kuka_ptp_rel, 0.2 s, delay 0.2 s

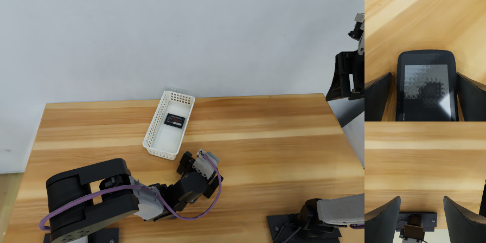R joints -11 84 111 -88 -5 -10, 269 -373 322, 48 0 -88, 0 -100 0, 59. L joints -73 110 35 48 -28 -11, 198 -46 22, 69 -60 -40, -67 -74 -4, 86. Camera -47 72 742, 52 -7 -85, -8 -100 4

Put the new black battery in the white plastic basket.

R: GRIP(59.7)
L: PTP_REL {A1 0.73, A2 -9.44, A3 2.07, A4 -20.34, A5 6.89, A6 2.75}
L: GRIP(87.0)
